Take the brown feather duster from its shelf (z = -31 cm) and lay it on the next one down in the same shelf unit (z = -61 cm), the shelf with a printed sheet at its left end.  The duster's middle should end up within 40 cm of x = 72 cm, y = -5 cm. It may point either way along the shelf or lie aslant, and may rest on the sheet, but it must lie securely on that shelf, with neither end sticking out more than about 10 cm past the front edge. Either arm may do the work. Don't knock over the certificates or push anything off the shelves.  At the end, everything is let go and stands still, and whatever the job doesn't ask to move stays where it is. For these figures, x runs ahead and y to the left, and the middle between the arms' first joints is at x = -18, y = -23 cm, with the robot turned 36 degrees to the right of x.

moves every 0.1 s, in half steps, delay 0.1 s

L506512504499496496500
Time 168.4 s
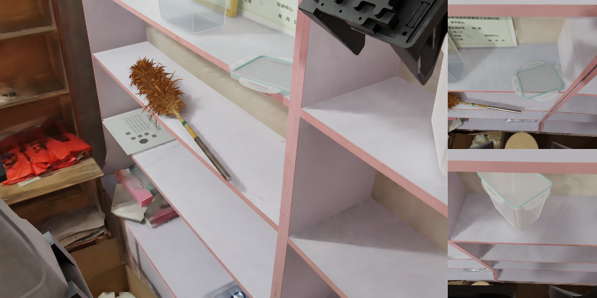C533 R538538346563565543555502416073 L477540439563565543556500417075

L511524506498492494500
L523564515495478487500
L529604519489468483500
L533644524484454476500
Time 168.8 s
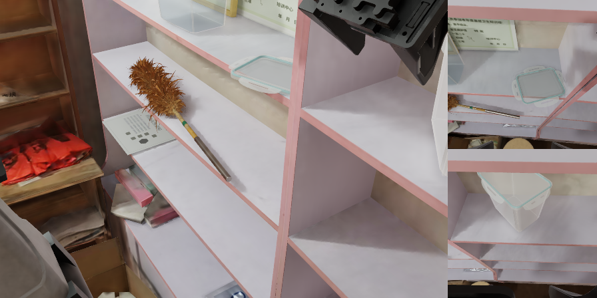C533 R538538346563565543555502416073 L480543441564562546560497420074

L541656529485446467500
L547660533486440458500
L546660536489438455500
L544652536491434450500
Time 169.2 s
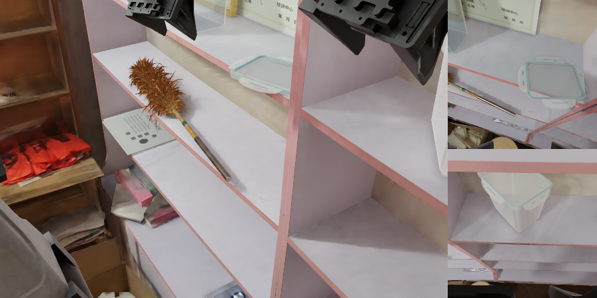C533 R538538346563565543555502416073 L482570443557562554577484438074

L544642536494434446500
L544636535495432444500
L539632534495432442500
L536628533496432439500
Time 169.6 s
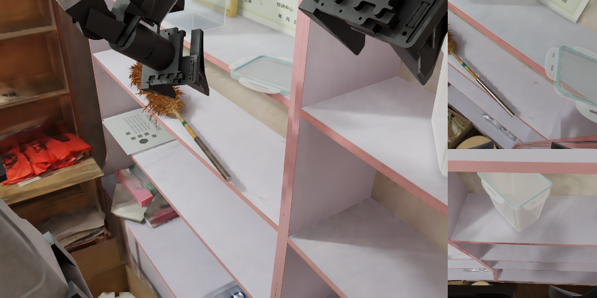C533 R538538346563565543555502416073 L486600446547559566588469465074

L535626534498430439500
L535626534496430439500
L544622536498430439500
L548610539498434441500
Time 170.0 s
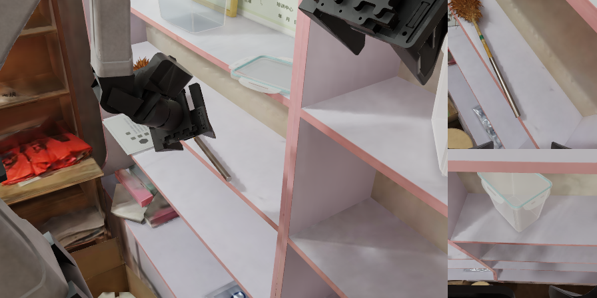C533 R538538346563565543555502416073 L490630449533554577586449499074

L539608534496438446500
L522596528494446457500
L509588522494454468500
L494570511495464481500
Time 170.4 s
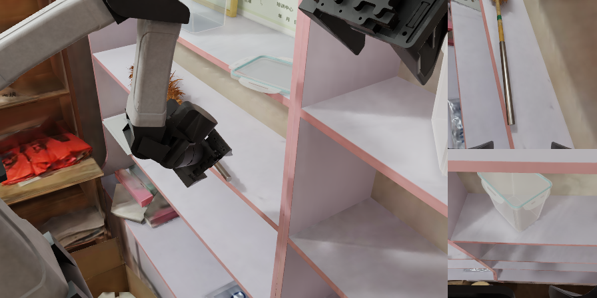C533 R538538346563565543555502416073 L499645455525548584568429520074

L482560503495474491500
L470548495494484500500
L467540492494490507500
L464536490495494510500
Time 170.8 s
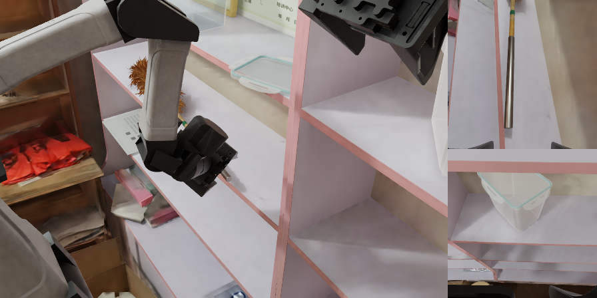C533 R538538346563565543555502416073 L501648457521547586559424527074

L466534490495496510500
L468534489496496512500
L468534489496496512500
L470530490496498512500
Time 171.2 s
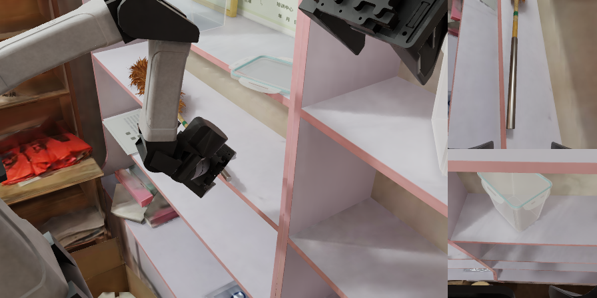C533 R538538346563565543555502416073 L499650457519548586559425529074

L479520491497500510500
L492508495
L497500497
hold
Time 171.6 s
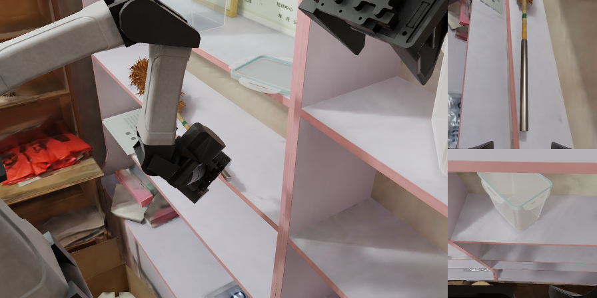C533 R538538346563565543555502416073 L497653456517549585562427530074

hold
hold
hold
L503498501
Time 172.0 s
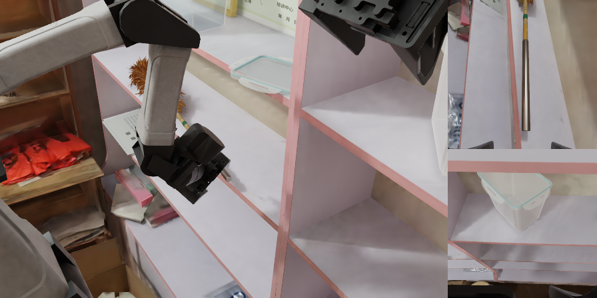C533 R538538346563565543555502416073 L496653456516550585562428530074

L503498501
L503500507501500497470
L502504516503498497470
L501514536504498494482
L502522555506496493500
L500528571508496493500
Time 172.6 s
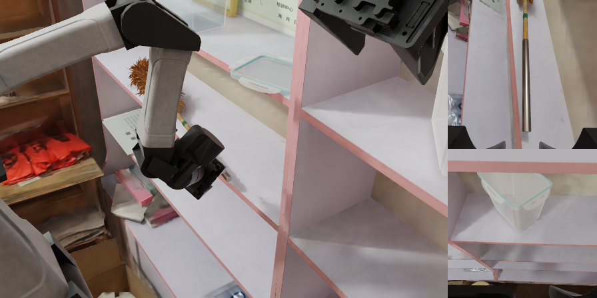C533 R538538346563565543555502416073 L496655458516548586562427529044

L503526578509496490500
L513524572508500488500
L521522565508502488500
L531520552507504491500
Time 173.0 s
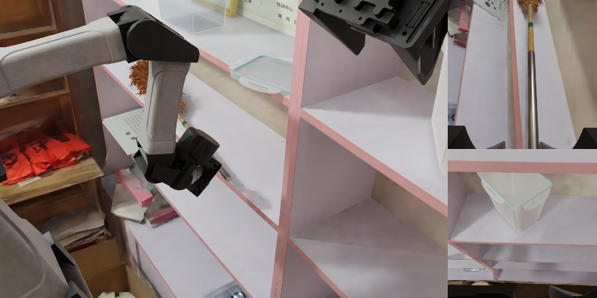C533 R538538346563565543555502416073 L494660469513545588559425530044

L536518544505504492500
L535514534504504494500
L528514528
L514516520
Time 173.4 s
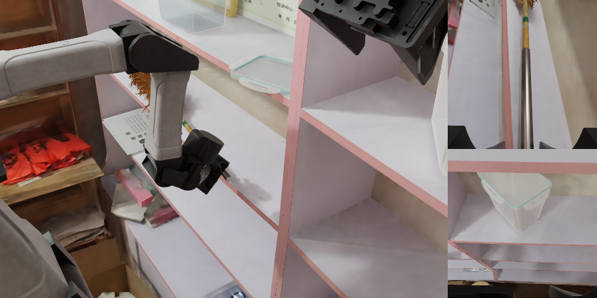C533 R538538346563565543555502416073 L499663475515541590556421526044

L505518513
L500516506
L501510504
L505504507
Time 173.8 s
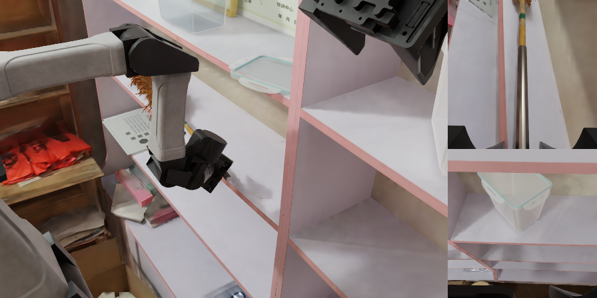C533 R538538346563565543555502416073 L500663477515540590556421526044

L507500508
L512494508
L515488511
L515488511
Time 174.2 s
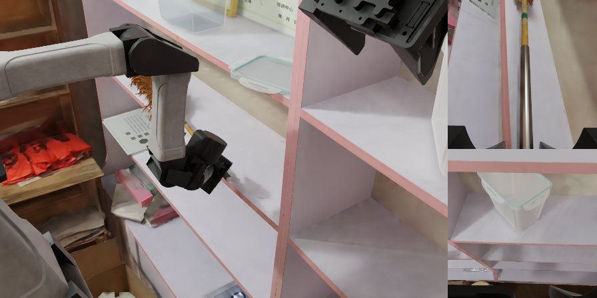C533 R538538346563565543555502416073 L500664477515542590557423527044

L518486512
L518484512
L518482514
L518482514
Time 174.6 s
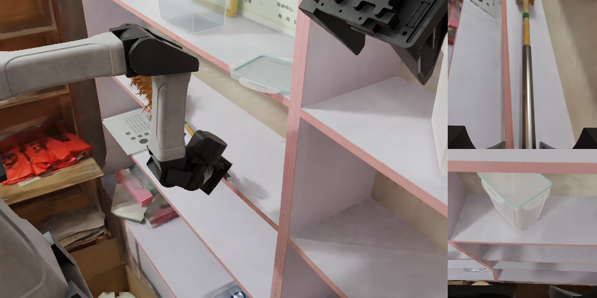C533 R538538346563565543555502416073 L500665476514542589558423527044

L518482514
L518482512
L515482511
L512484508
L511486506
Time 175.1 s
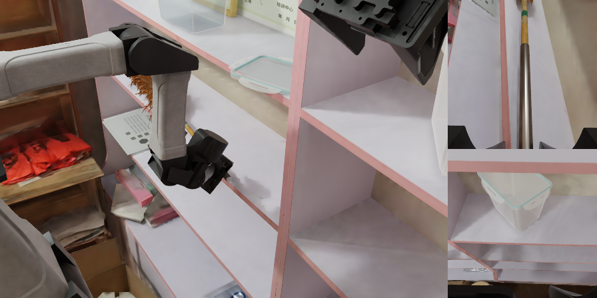C533 R538538346563565543555502416073 L501664477515543589558423527044

L508488505
L503494503
hold
L497502499
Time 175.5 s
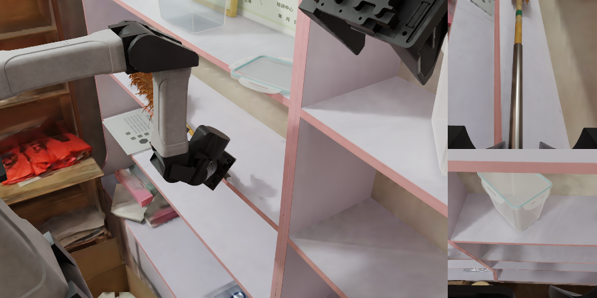C533 R538538346563565543555502416073 L502662478516542589557422526044

L497502499
L497504499
L497502499
L497502499
L497502499
L497502499
L497502499
L497502499
L497502499500500500460
L497502499500500500460
L497502499500498500470
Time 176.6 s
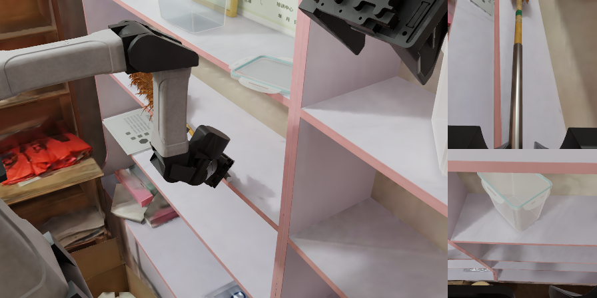C533 R538538346563565543555502416073 L502662478516542589557422526013

L497502499500500500487
L499500498500500500488
L497500499502500499488
hold
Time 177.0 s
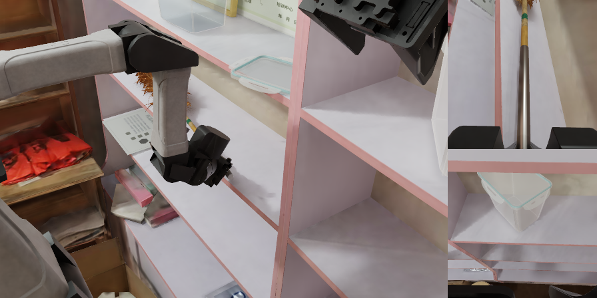C533 R538538346563565543555502416073 L502663478516542589557422526013

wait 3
L501498497502498495490
L503496497503498492490
L505492492506500483490
L506488487510498477490
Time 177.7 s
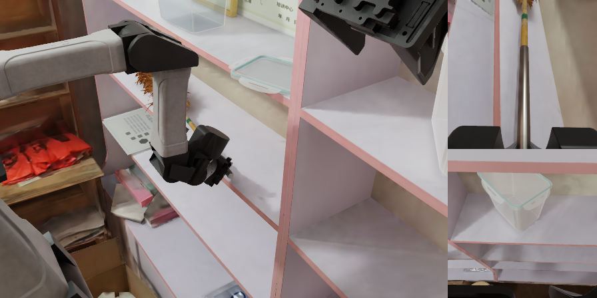C533 R538538346563565543555502416073 L503661478517540590554420526013

L506488483513500472490
L507490474514500469490
L505490474514500475490
L503488480512498482490
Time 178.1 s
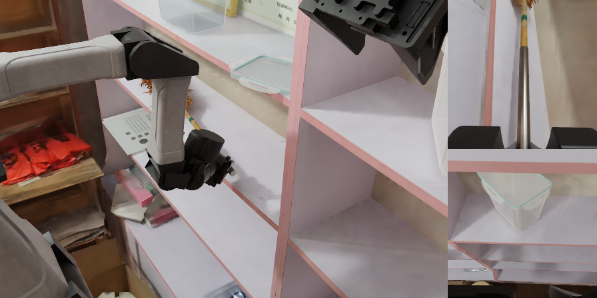C533 R538538346563565543555502416073 L504659476523532592542412521013

L501484485513496489490
L498484490512494493490
L495490491511496496490
L491498493508496499490
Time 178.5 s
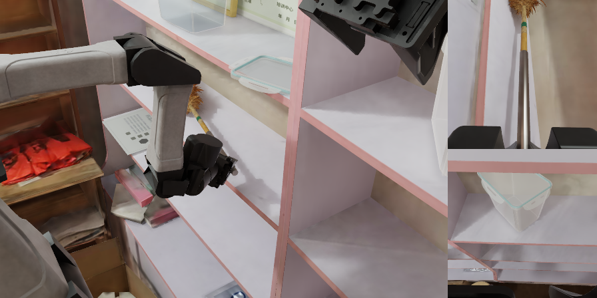C533 R538538346563565543555502416073 L506655475524526593537408516012

L489506494505498502490
L485510495504496505490
L485512495504496505490
L485512495504496505490
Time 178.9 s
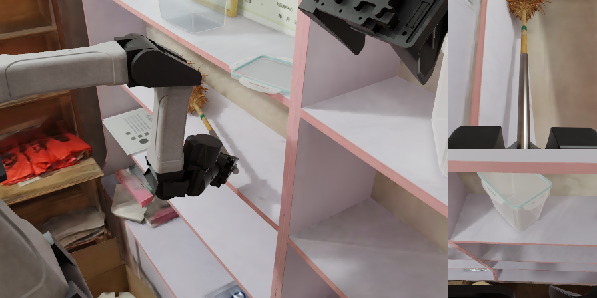C533 R538538346563565543555502416073 L507654474525525594535408516012

L485512495504496505490
L490510495502498506490
L496504500
hold
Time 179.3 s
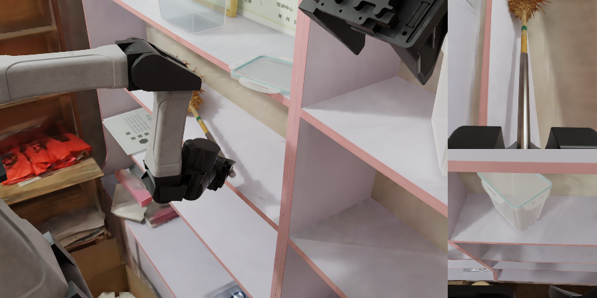C533 R538538346563565543555502416073 L504656474523525594538409515012

L503496501
L503496501
L503496501
hold
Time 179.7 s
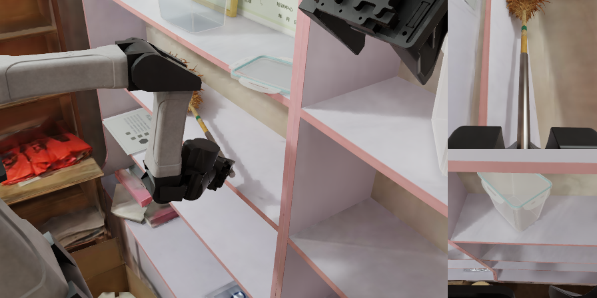C533 R538538346563565543555502416073 L504656474523524594538409515012

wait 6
L503498501502500499490
L503498501504498499490
L503496501506498500490
L503496501508498499490
L500498500511496500490
L493506498509496501490
L490510497505496502490
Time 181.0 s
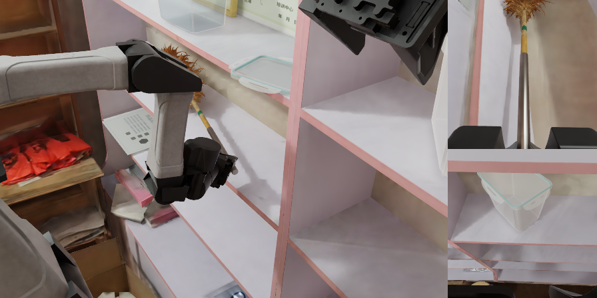C533 R538538346563565543555502416073 L506654474522519596536407510012

L489512498
L491510499
L495508498
L495510498
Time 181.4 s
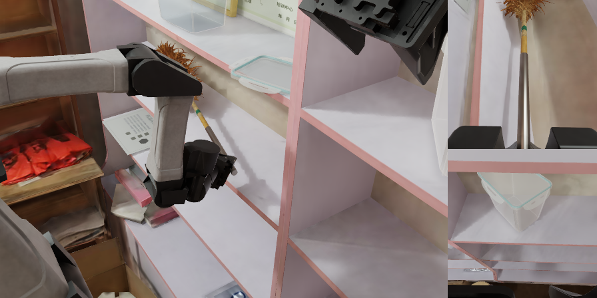C533 R538538346563565543555502416073 L505654474521518596536407510012

L497508497
L499504498
hold
hold
